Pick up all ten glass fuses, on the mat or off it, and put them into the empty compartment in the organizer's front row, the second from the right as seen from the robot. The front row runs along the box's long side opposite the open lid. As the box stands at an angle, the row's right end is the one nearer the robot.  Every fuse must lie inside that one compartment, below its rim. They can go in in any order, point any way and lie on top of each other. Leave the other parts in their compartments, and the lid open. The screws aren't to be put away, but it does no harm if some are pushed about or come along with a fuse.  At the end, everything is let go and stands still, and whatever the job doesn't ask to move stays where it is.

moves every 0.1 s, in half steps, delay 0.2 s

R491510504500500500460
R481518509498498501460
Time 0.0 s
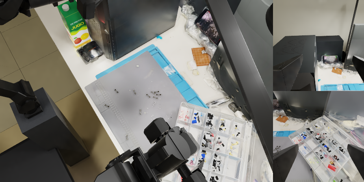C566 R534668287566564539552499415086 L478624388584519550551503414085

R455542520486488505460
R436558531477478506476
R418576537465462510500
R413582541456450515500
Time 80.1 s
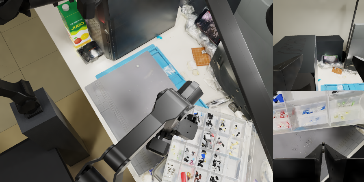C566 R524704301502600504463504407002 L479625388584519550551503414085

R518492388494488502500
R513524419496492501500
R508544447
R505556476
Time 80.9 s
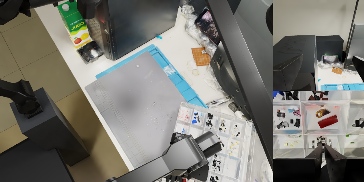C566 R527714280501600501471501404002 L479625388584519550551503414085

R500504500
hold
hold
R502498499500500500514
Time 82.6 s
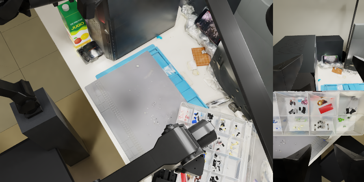C566 R521697281501600501471501404039 L479625388584519550551503414085

hold
hold
hold
hold
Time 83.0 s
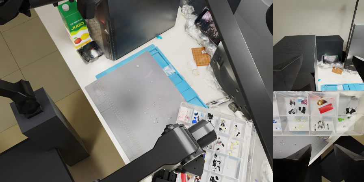C566 R521697281501600501471501404039 L479625388584519550551503414085

hold
hold
hold
hold
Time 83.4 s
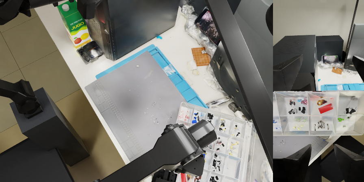C566 R521697281501600501471501404039 L479625388584519550551503414085

hold
hold
hold
hold
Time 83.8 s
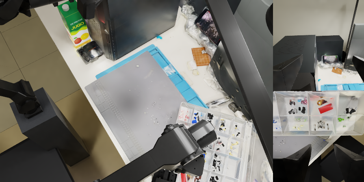C566 R521697281501600501471501404039 L479625388584519550551503414085

done
